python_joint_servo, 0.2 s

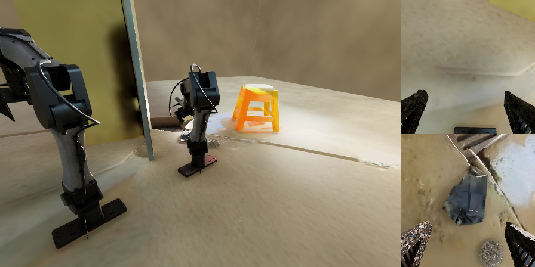R joints -30 62 47 -44 1 -23, 236 -372 145, 43 -29 -85, -19 -96 23, 93. L joints 12 78 99 -85 5 10, 276 273 312, 45 1 -89, 1 -100 0, 94. Camera -551 289 509, 66 -64 -40, -69 -72 0
right.servo_j([-0.526, 1.079, 0.825, -0.763, 0.024, -0.407])
right.gripper.move(0.093)
left.servo_j([0.202, 1.359, 1.732, -1.479, 0.091, 0.174])
left.gripper.move(0.094)

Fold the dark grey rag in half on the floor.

finish()
